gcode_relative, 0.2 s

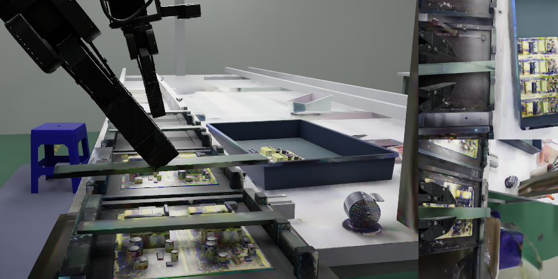R 260 -331 162, 60 4 -80, 6 -100 0, 24. L 288 160 127, 21 0 -98, 1 -100 0, 48. Camera 237 -718 254, 17 96 -21, 98 -18 0

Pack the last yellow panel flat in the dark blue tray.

T1 G91 G1 X0.0 Y0.0 Z0.0 A0.0 B0.0 C0.0 S0.0
T2 G91 G1 X-3.9 Y-19.4 Z4.8 A0.0 B-0.1 C-7.8 S47.8
